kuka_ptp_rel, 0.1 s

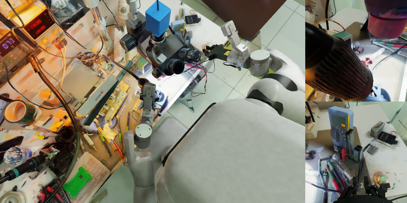R joints -74 22 47 -134 50 23 6, 239 -457 99, 79 -12 -59, -15 -99 0, 17. L joints 4 9 44 -116 3 44 -14, 320 -146 63, 49 -74 -45, -83 -55 0, 19. Camera 141 53 824, 17 -20 -96, -76 -65 0

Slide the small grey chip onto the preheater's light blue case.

R: GRIP(17.4)
L: PTP_REL {A1 0.07, A2 0.15, A3 -0.09, A4 -0.74, A5 -0.05, A6 0.55, A7 -0.08}
L: GRIP(19.4)
